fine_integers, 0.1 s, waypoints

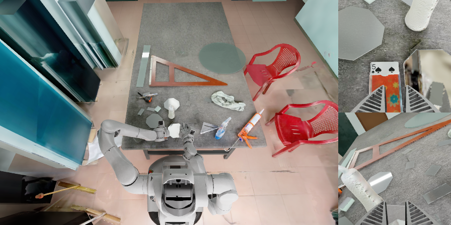R 544 -75 125, 90 6 -43, -15 -90 -42, 27. L 507 82 61, 48 -8 -87, 4 -99 12, 28. Camera -167 25 1407, 54 1 -84, 0 -100 -2
54414,-7525,12535,-23856,5116,-14758,2732,50680,8193,6137,29431,1053,7538,2841

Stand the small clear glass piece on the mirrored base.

54492,-7572,12627,-23913,5044,-14761,0,50677,6193,8137,27061,1137,7625,1634
